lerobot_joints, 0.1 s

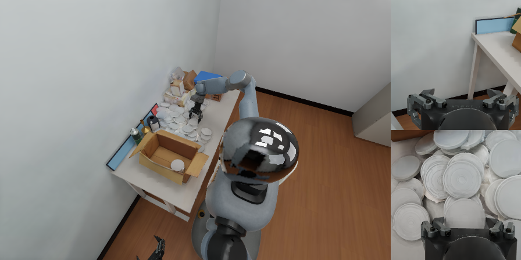R joints -124 -23 52 64 50 15 -61, 425 -526 59, 6 36 -93, 97 -26 -4, 82. L joints 108 -80 -72 -136 -13 35 44, 306 318 113, 78 -23 -57, -28 -96 1, 103. Camera 78 240 1071, 24 -55 -80, -92 -40 0
{"right_j1.pos": -123.6, "right_j2.pos": -23.0, "right_j3.pos": 51.9, "right_j4.pos": 63.9, "right_j5.pos": 49.8, "right_j6.pos": 15.3, "right_j7.pos": -61.4, "right_grip.pos": 79, "left_j1.pos": 108.1, "left_j2.pos": -80.2, "left_j3.pos": -72.3, "left_j4.pos": -136.2, "left_j5.pos": -13.4, "left_j6.pos": 34.8, "left_j7.pos": 44.3, "left_grip.pos": 100}

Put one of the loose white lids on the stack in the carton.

{"right_j1.pos": -123.4, "right_j2.pos": -22.9, "right_j3.pos": 51.8, "right_j4.pos": 64.1, "right_j5.pos": 49.7, "right_j6.pos": 15.1, "right_j7.pos": -61.4, "right_grip.pos": 60, "left_j1.pos": 108.1, "left_j2.pos": -80.2, "left_j3.pos": -72.3, "left_j4.pos": -136.2, "left_j5.pos": -13.4, "left_j6.pos": 34.8, "left_j7.pos": 44.3, "left_grip.pos": 100}
